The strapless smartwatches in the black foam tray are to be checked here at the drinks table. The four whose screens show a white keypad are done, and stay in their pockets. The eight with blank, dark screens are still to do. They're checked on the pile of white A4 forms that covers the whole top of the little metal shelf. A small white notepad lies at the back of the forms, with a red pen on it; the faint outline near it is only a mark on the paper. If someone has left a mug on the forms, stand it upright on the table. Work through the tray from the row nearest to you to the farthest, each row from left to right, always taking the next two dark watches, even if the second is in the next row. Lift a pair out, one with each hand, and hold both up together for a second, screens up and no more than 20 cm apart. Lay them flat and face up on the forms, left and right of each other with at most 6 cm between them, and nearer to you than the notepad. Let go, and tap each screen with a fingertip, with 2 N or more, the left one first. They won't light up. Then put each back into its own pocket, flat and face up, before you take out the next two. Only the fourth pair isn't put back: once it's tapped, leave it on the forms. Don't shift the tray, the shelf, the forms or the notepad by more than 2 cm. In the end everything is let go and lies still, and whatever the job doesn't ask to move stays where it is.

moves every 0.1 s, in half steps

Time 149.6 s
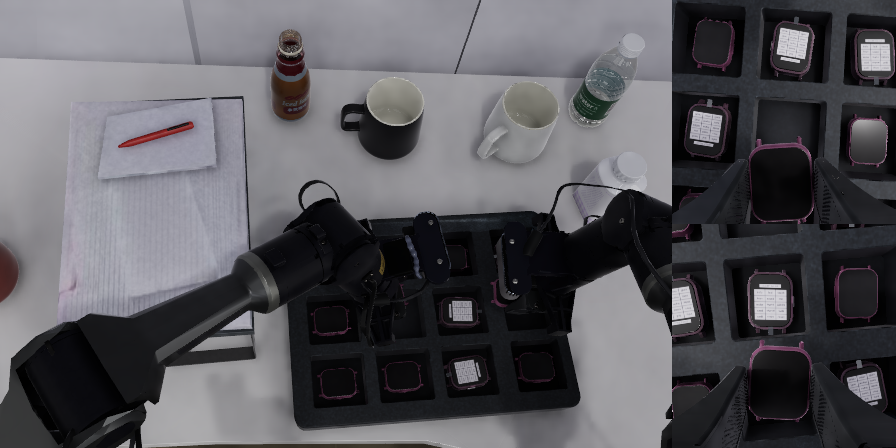C566 R564712323468595501501499600038 L527708319535593508517502401038

R440460501500508507490 L445452504499488496490
R433458501500508507490 L438452502498486494490
R433458501500508507490 L437454500498486494490
R427456500500510507490 L433452501501484494490
R423454499500510507490 L429452499501482494490
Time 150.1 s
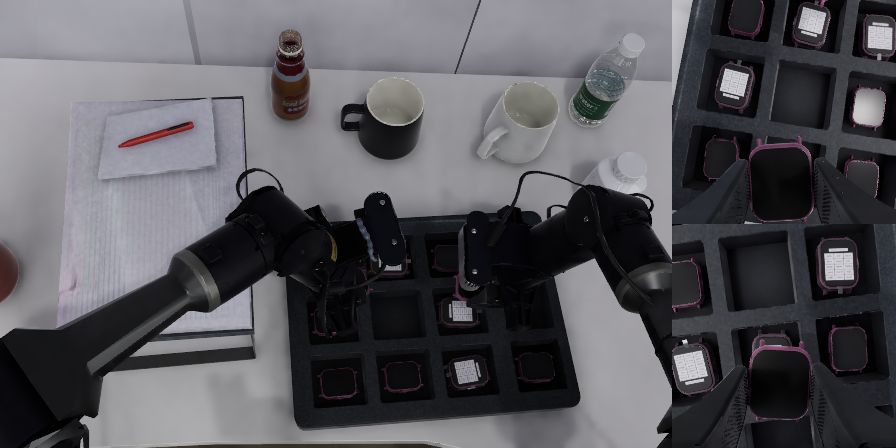C566 R551706323465593502505500600038 L515700320537592511526501403038

R422454500500508507490 L428454498501482494490
R420452501502508506490 L426456499502482493490
R420452501502510506490 L423458499501480494490
R417454501502510506490 L420460498500480493490
R446466501502508506490 L446470499501486494490
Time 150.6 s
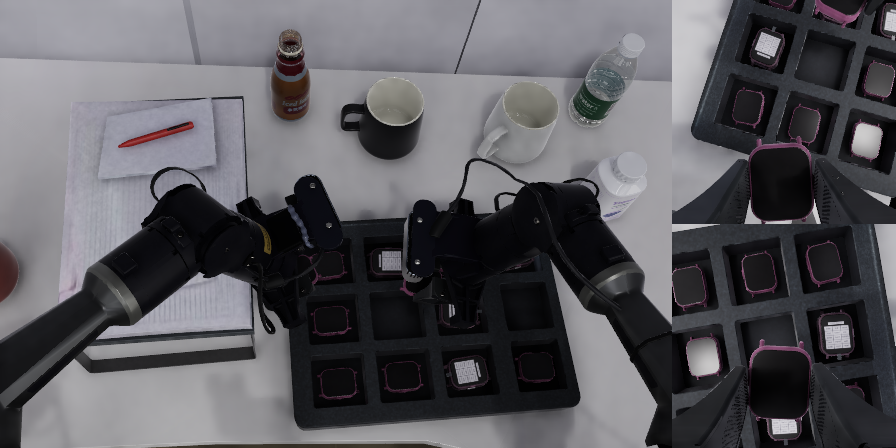C566 R534699322461592503509501600038 L499693320538591518538502408038

R447468503501508504490 L446472496499486496490
R440466504502508503490 L440472494499484496490
R421460503504508505490 L425470492499480496490
R445470504502508503490 L445476494500484497490
R445470507504508505490 L445476491502484496490
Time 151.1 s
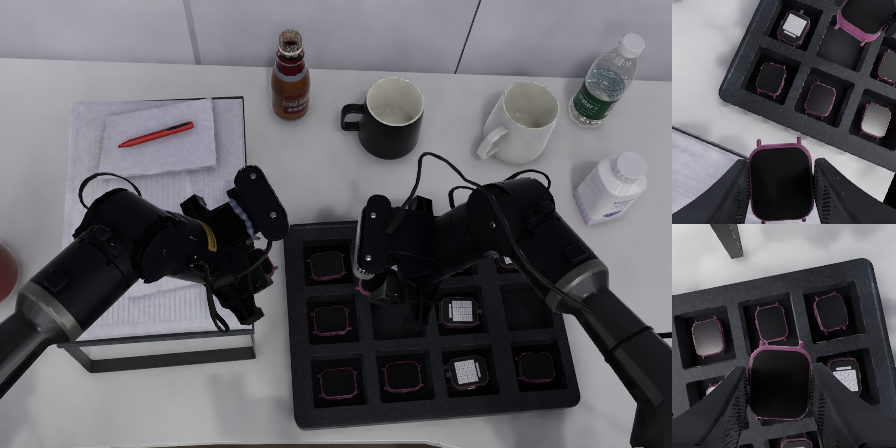C566 R521695320458591503512503599038 L488689320538590522548502412038

R438466508505510504490 L438478492501482494490
R424460506506510505490 L425474492501478494490
R445468507505508504490 L450478493500486497490
R445468507506508505490 L450480491500486497490
R436464506505510506490 L443482488502482496490
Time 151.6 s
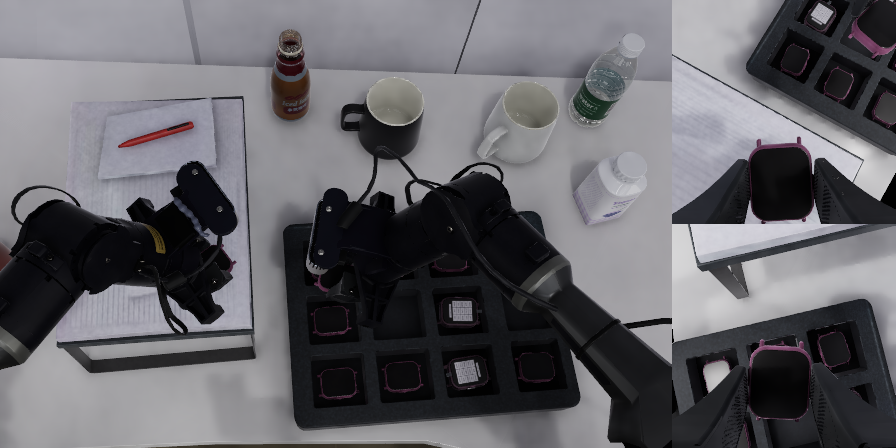C566 R509690319457590504515502599038 L476685319537588528558502419038

R425460504506510508490 L433480488502480496490
R421458503506510508490 L433478488504478495490
R430460504506510508490 L440480488504480495490
R438464505506510508490 L450484488504482495490
R455470507506510508490 L461486489502488496490
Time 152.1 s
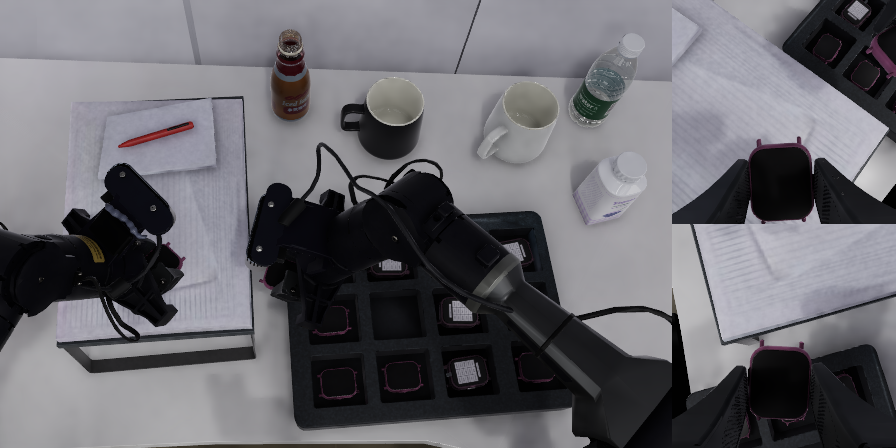C566 R494685317454589507519503598038 L463682318535586536570502429038

R463472508506508508490 L470488490502490496490
R467472510508508507490 L475488491502492496490
R470472510508506507490 L478490491502492496490
R475474510508506507490 L483490491500494497490
R477476510506506505490 L485492491
